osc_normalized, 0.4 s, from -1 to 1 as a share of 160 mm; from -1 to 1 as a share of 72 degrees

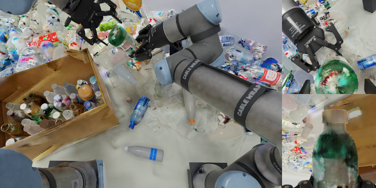R 494 24 435, 7 76 -64, -100 9 0, 58. L 496 83 517, -6 -65 -76, -70 57 -43, 87. Camera 87 -17 961, 38 1 -93, 1 -100 0

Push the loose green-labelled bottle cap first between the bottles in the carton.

[0.000, 0.000, 0.000, 0.000, 0.000, 0.000, 0.57, -0.001, -0.018, -0.022, 0.005, 0.000, 0.000, -0.09]
